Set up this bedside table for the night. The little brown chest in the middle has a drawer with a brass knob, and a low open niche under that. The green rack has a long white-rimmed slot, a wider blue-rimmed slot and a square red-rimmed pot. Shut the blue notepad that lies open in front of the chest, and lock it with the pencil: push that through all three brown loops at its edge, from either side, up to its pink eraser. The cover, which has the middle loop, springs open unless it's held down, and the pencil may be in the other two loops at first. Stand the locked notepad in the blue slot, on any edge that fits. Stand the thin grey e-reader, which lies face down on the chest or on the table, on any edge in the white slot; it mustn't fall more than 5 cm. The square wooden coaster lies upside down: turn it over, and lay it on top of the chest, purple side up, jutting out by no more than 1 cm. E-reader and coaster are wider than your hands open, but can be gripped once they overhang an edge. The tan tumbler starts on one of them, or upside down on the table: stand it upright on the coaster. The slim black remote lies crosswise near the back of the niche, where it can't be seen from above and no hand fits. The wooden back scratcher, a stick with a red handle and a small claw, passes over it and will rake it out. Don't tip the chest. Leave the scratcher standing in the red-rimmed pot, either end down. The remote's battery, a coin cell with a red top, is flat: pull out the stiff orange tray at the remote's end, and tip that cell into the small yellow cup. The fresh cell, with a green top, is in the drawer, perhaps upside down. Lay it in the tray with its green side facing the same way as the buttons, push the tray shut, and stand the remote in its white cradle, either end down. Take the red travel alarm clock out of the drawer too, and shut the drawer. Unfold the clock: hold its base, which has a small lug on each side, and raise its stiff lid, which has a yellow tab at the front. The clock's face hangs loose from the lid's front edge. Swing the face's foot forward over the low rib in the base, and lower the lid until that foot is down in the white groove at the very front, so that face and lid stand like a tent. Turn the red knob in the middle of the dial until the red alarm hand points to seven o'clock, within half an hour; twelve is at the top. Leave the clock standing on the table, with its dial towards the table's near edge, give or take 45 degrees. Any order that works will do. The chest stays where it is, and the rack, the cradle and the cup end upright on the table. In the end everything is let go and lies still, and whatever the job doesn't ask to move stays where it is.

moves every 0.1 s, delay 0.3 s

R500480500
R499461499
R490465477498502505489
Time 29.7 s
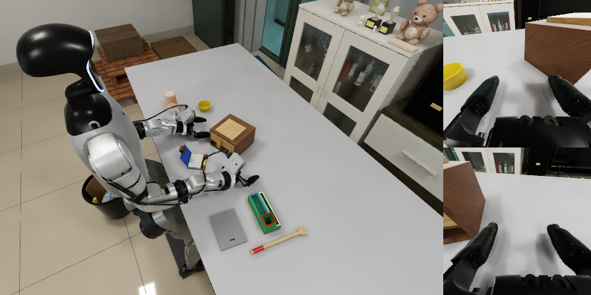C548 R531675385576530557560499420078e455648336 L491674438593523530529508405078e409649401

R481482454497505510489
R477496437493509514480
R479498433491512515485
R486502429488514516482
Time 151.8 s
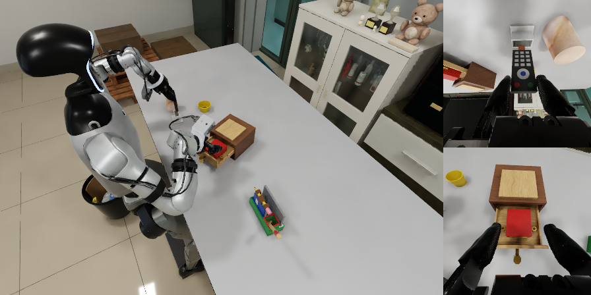C548 R496655395549566557577497437067e477633327 L456650454547587513474500597038e392610438

L499503500500500501490
L498506500500500502490
L498509499499500503490
L498508499
L499508499
L499509500
L500510499
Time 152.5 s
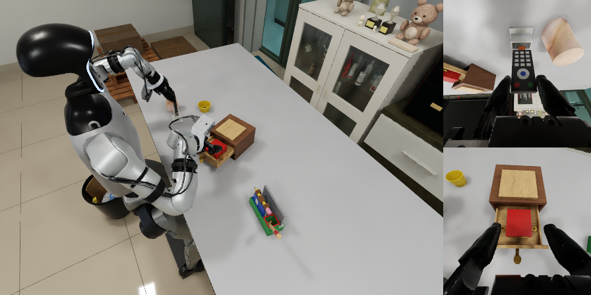C548 R496655395549566557577497437067e477633327 L456651454546588513474499597038e392610438

L500508500
L500505500e499497500
L499503500e498496500
L499502499
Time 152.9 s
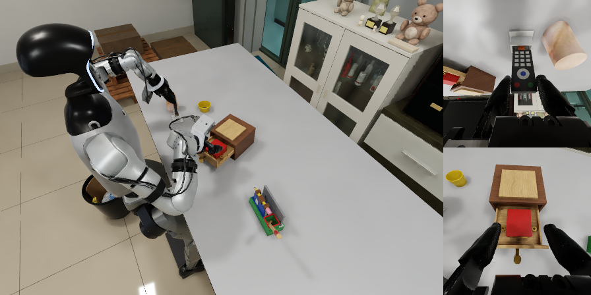C548 R496655395549566557577497437067e477633327 L455653454545588513474499597038e392611438

L500502497
L500502498
L500502499
hold
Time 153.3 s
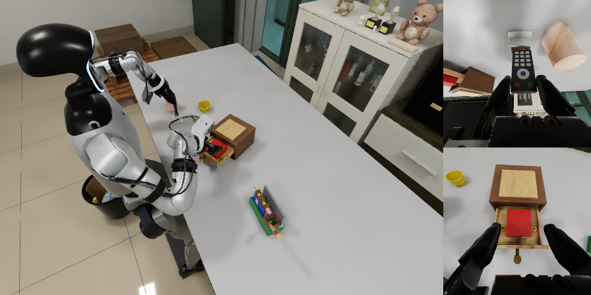C548 R496655395549566557577497437067e477633327 L455654454545588514474498597038e392611438

hold
hold
hold
L500500500
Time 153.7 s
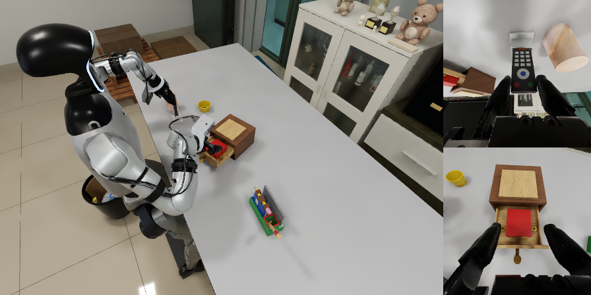C548 R496655395549566557577497437067e477633327 L455655454545589513474499597038e392611438

L499501500501499499490
L499502500
L500502500
L501502499
L500504500
L500506500
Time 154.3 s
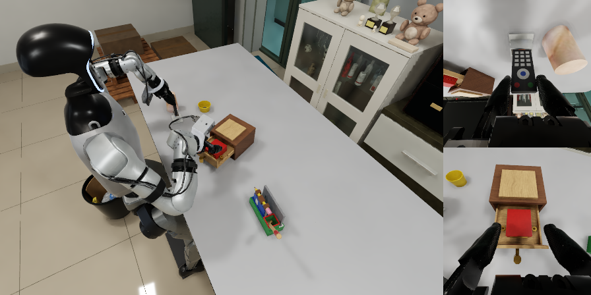C548 R496655395549566557577497437067e477633327 L455655454545588513473499596038e392611438

L500508500
L499507499
L499507500e499495500
L499508500e499494501
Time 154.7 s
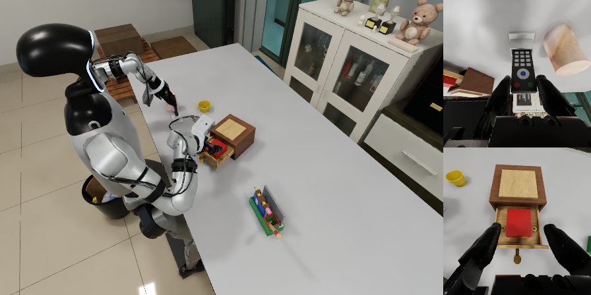C548 R496655395549566557577497437067e477633327 L455656454546588514473499596038e392612437

L499506499
L499507498
L499507499
L499506500
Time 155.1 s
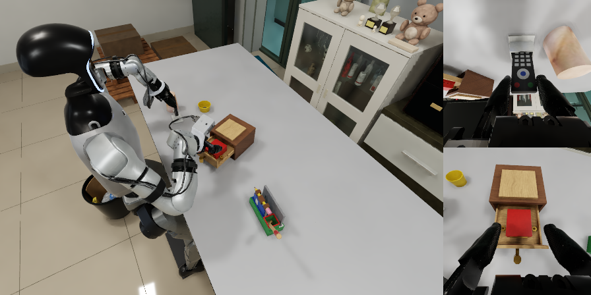C548 R496655395549566557577497437067e477633327 L455658454546588515473498596038e391611437

L499504500
L500500500500500500490
hold
hold
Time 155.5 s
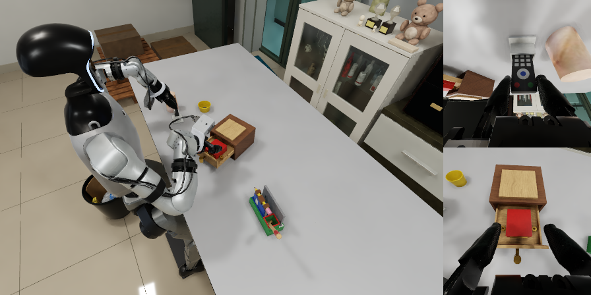C548 R496655395549566557577497437067e477633327 L456660454546587514473499596038e391612437

hold
L500500500500500500517
L500500500500500500517
L499500500500500500516
L499500501
hold
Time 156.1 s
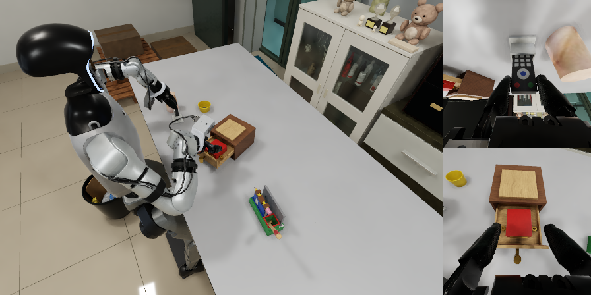C548 R496655395549566557577497437067e477633327 L456660454547587514473499596045e391612437

hold
hold
hold
hold
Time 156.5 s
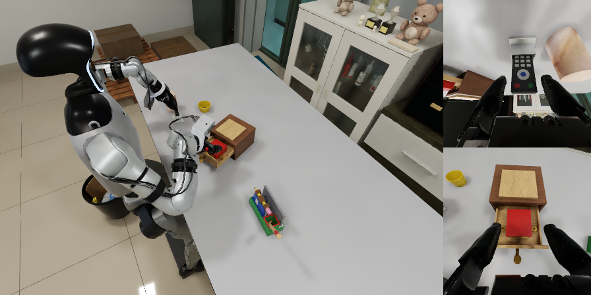C548 R496655395549566557577497437067e477634327 L456660454547587514473499596054e391612437

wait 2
R501503501
R501505502
R501506502
R502507502
R502508502501500501500
R502507502
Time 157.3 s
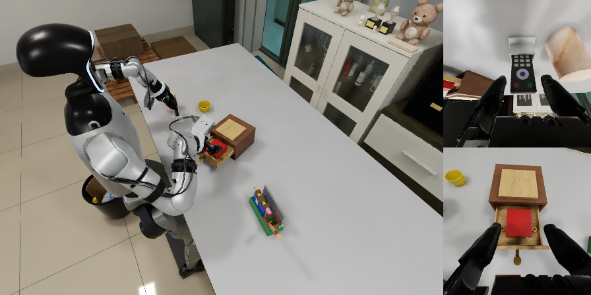C548 R496655395549566557577497437067e477634327 L456660454547587514473499596054e391612437

R502507503
R502507503
R501507503
R501507502
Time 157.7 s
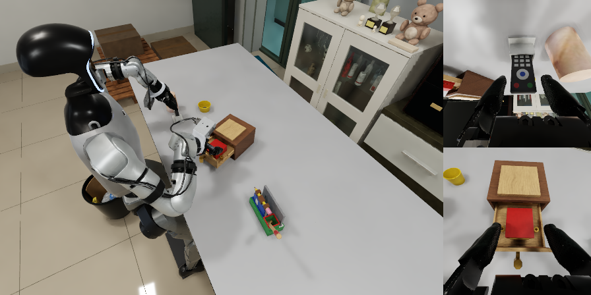C548 R496658396549566557578498437067e476635327 L456660454547587514473499596054e391612437

R501507503
R502506502
R502507502
R502507502
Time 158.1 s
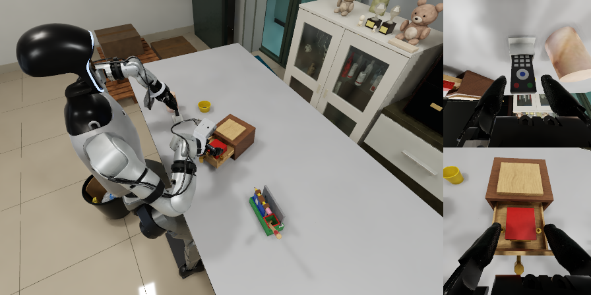C548 R497660397549566557578498437067e475635328 L456660454547587514473499596054e391612437

R502506502
R502506502
R502507502
R501506502
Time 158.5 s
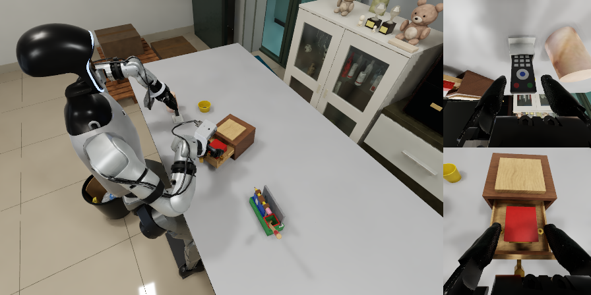C548 R497662398549566557577498437067e475636328 L456660454547587514473499596054e391612437

R501506502
R502506502
R501505502
R501503501
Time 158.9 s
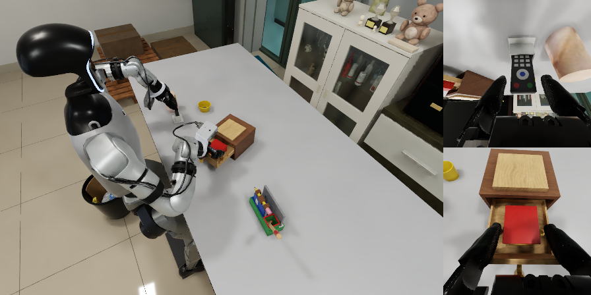C548 R498664398549566557577498437067e474636328 L456660454547587514473499596054e391612437

hold
hold
hold
R500500500500500500460
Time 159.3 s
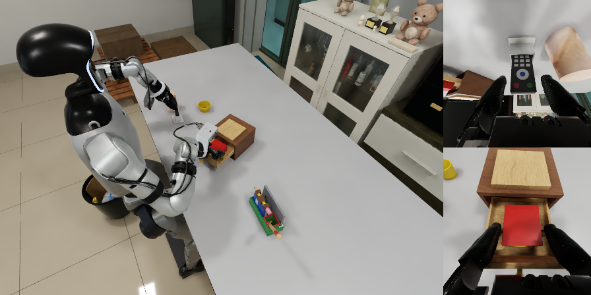C548 R498666399549566557577498437067e474636328 L456660454547587514473499596054e391612437

R500500500500500500460
R500501500500500500460
R500500500500500500460
R500500500500500500460
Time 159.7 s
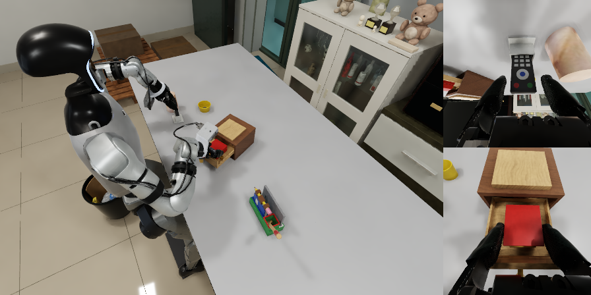C548 R498666399548566558578498437056e474637328 L456660454547587514473499596054e391612437

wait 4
R499490498 L496490498
R498479497 L491479496
R496465498502496499490 L490471489497497498500
R495455503506492497490 L493469484494493495500
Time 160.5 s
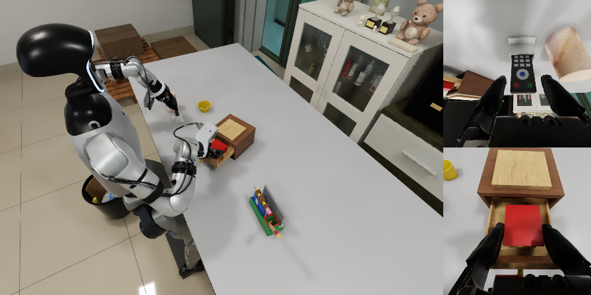C548 R498666399549566557577498437056e475636328 L455660454546587514473499596054e391611437

R495462505506482492490 L500474475488485491500
R493471507506473488490 L505479470484479488500
R495481506500468486490 L513484465477477487506
R499483506496468484490 L517486465474478488506
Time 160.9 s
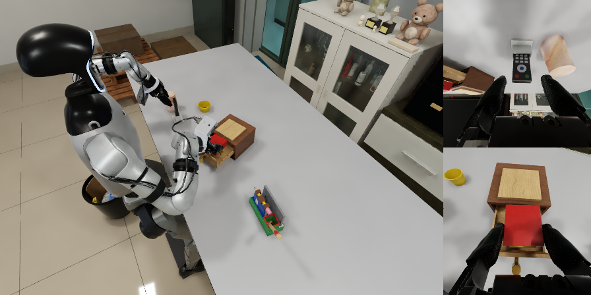C548 R498658398548565559579497439056e477634328 L451653452545588514468501595054e387607436

R501487507490469487490 L522488467471481490506
R501491505486470489490 L523493466468483492500
R503493506483471493490 L525495469466485495500
R504494504481471495490 L525497470464486498500
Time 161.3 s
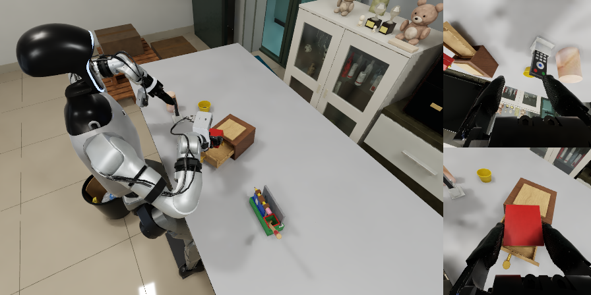C548 R495651399529560574596484475056e482624322 L455646442555583508445529578060e384609434

R504493507481471498490 L526499472463488501500
R505491507482471499490 L525502475462488503500
R505488512484470502490 L524503476462490506506
R504485514486469503490 L523503478462491508506
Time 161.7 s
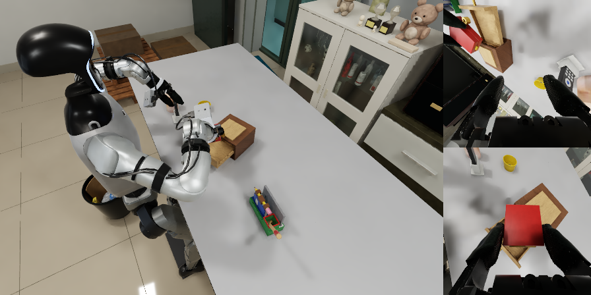C548 R494648400507573568596476517056e488611327 L465642433563577488438559552062e389611436

R505488510492481502490 L523502479463492509505
R507493503497492499490 L522501480463492510500
R506495500 L522500482464493511500
R504492503 L521498483464494511500
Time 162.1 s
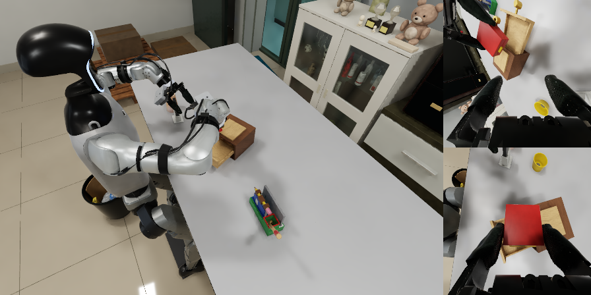C548 R493644403482584551583485554056e491601337 L475641426563569464432571516067e399617438

R504492503 L520497484465494511500
R504492504 L518496485465495511500
R504492503 L517495486465496511500
R503493503 L516494486465496511500
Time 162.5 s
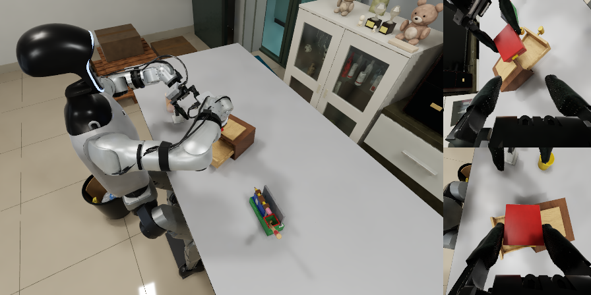C548 R494645403479586547580487558056e491600339 L483642421561556444424562480068e408622438

R501496502 L513493487465496511500
L511492487465497511500
L507492491477499506500
L505492494489500502500
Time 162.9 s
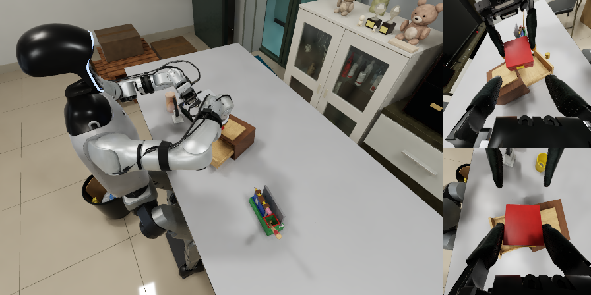C548 R495643403480585549581486558056e491599339 L489642417559538429420537453068e416627436

L502493496497501499500
L502493495499502498500
L502492495499502497500
L502493495499502497500
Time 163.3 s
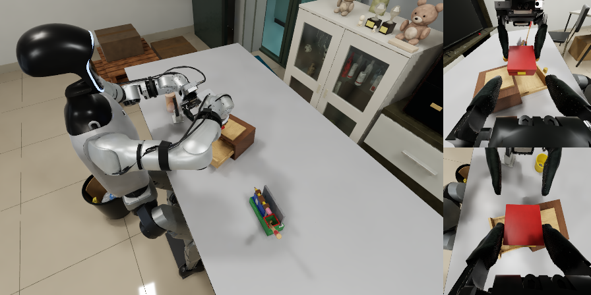C548 R495643404481585549581485557056e491599339 L491642415560525424420517443068e419629434

L501494496
L501496497
L500497498
hold
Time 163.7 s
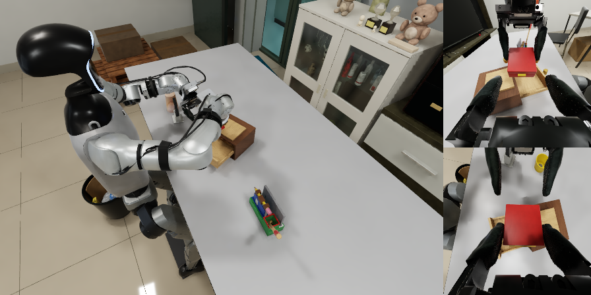C548 R495643404481585549581485557056e491599339 L491641414559524423420517443068e419629434

hold
hold
hold
L504502494
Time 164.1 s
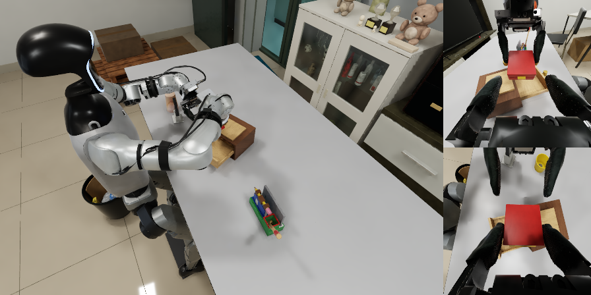C548 R495643404481585549581485557056e491599339 L491640414559523422419518444068e419629434

L508504489501500500500
L510505487
L506505492
L505505493
L505505494502499501500
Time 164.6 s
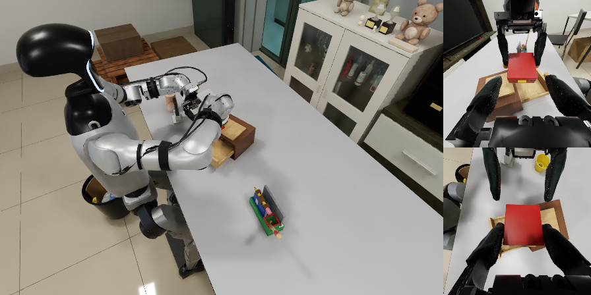C548 R495643404481585549581485557056e491599339 L493640412559522422419519444068e420629433

L505505492
L505504493
L505504492
L505504493
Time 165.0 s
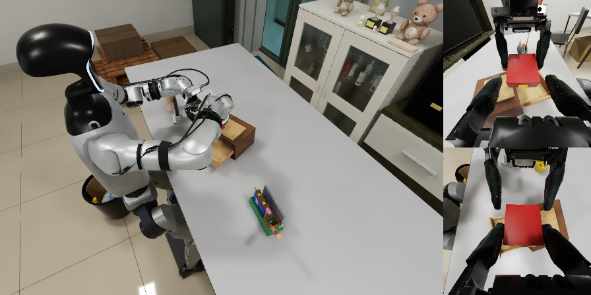C548 R495643404481585549581485557056e491599339 L495641409559523423420519444068e422630432

L503504495
L502503497
L501503499
L500503499
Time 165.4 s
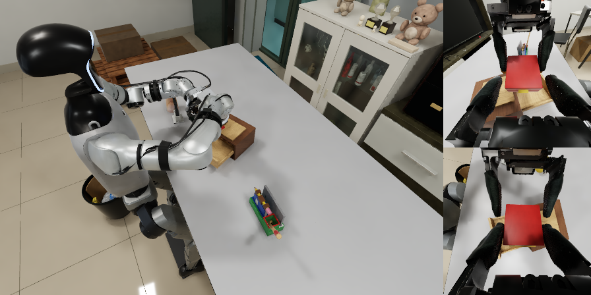C548 R495643404481585549581485557056e491599339 L496642407560523423420519444068e423630432

L500503499
L500502499
L500502499
hold
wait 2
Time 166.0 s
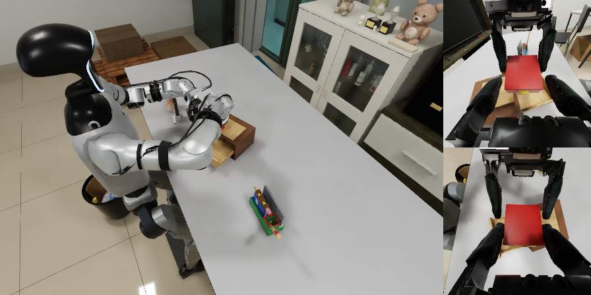C548 R495643404481585549581485557056e491599339 L497642407560524423420519444068e423630431

L500500500500500500460
L500500500500500500460
L500500500500500500460
L500501500500500500460
L500500500500500500460
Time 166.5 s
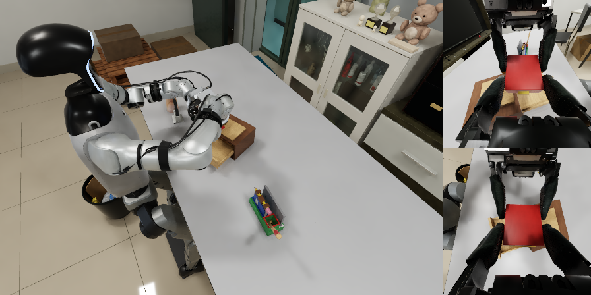C548 R495643404480585549581485557056e491599339 L497642407560524423420520444056e423630431

hold
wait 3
R500500500500501500514
R500500500500500500513
R500500500500500500512
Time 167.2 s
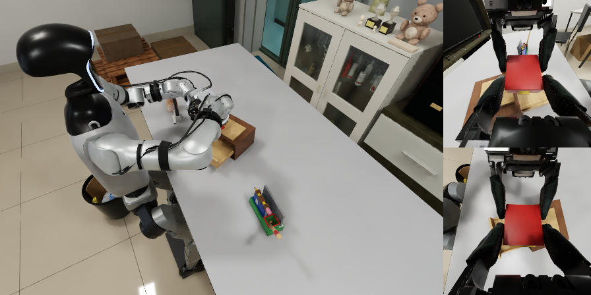C548 R495643404480585549581485557056e491599339 L497642407560524423420520444056e423630431

R499501498
R498502498
R499501499
hold
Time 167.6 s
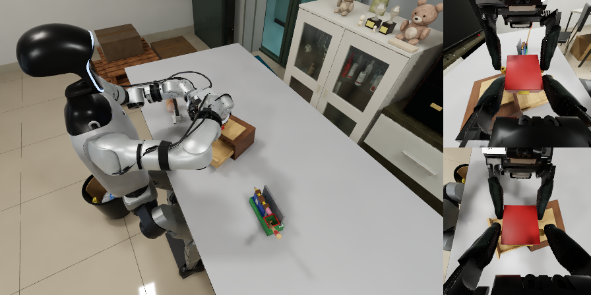C548 R495642404481585550581484557068e491599339 L497643407559525423420519444056e423630431

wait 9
R502490493
R504480487
R506481492507509499490 L506493519500492502490
R504488502514516499490 L512487538499484505490
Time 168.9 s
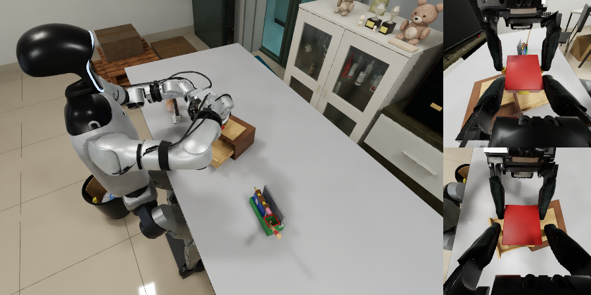C548 R495642403481585549581485557068e490599338 L497642407560524423420519444056e423630431

R503498508520524499482 L522498548499477503490
R502503510522527498487 L528514547499474499490
R501505510524529497480 L520518530500483499490
R501503509524529496486 L509511516502491500490
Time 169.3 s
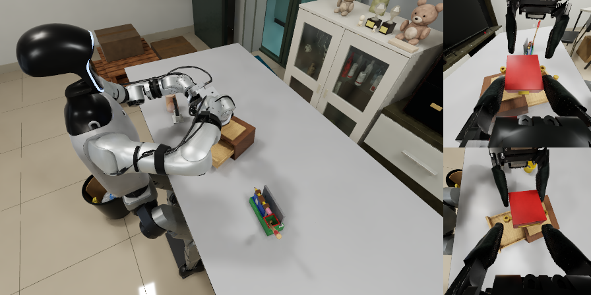C548 R498638401488582556586480548060e490598334 L498640412564526428424519438056e423629433

R500502508523530495483 L501504505
R500502507522530494490
R500503506520532493494e477555512
R500503506519533492500e471555520 L499502501
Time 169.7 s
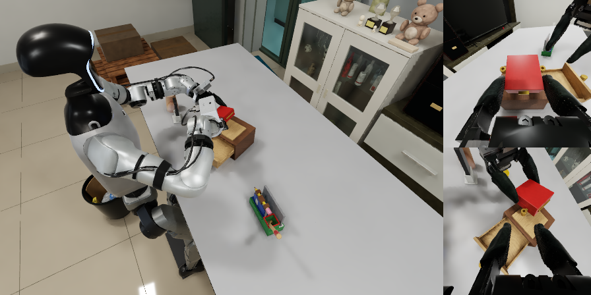C548 R499643405512566574595472510035e489610327 L505643424579525443439518423056e425629432

R501502507517534490500 L499502501
R504502505514536488500
R501502503508523492500
R500501500503511495500
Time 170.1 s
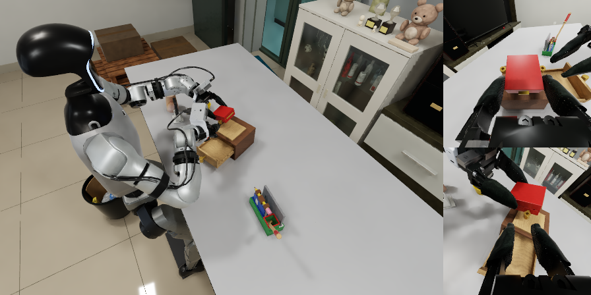C548 R497646409542547578590471468025e481629330 L505643424579525444439519423056e425629432

R501500497500503497500
R497501500
R496501501
R495500501
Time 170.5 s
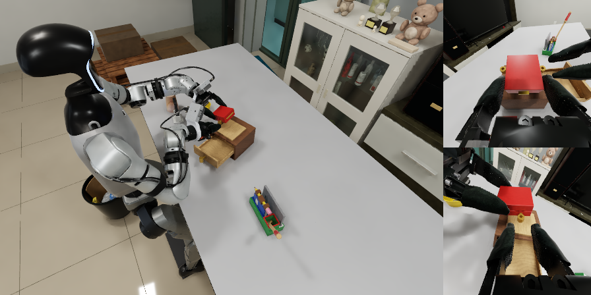C548 R500646411569533564572467439025e473639338 L505644424579526444439519423056e425629432

R496500500
R497500501
R498500501
hold
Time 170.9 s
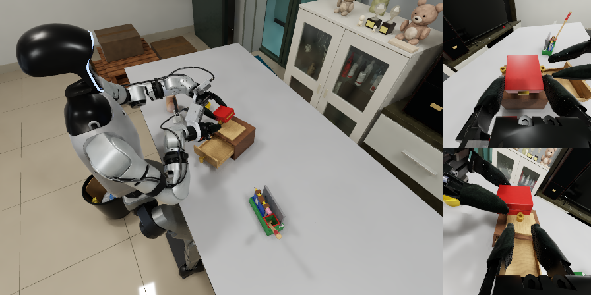C548 R500647410570532564572467438025e472639338 L505644424579526444439519423056e425629432

hold
R503500505501499501500
R506501508
R509501508501499501500
